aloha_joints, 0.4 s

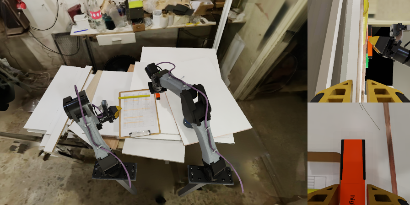R joints 33 135 111 -45 12 21, 472 41 45, 42 4 -91, 17 -99 4, 24. L joints 33 132 38 53 86 -50, 345 259 8, 59 -80 -4, 4 -3 100, 11. Camera -162 37 849, 56 2 -83, 4 -100 0
[0.579, 2.303, 0.664, 0.924, 1.501, -0.871, 0.12, 0.579, 2.348, 1.944, -0.777, 0.204, 0.368, 0.26]

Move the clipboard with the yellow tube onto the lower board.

[0.579, 2.306, 0.665, 0.937, 1.503, -0.878, 0.00, 0.577, 2.310, 2.085, -0.937, 0.202, 0.375, 0.00]
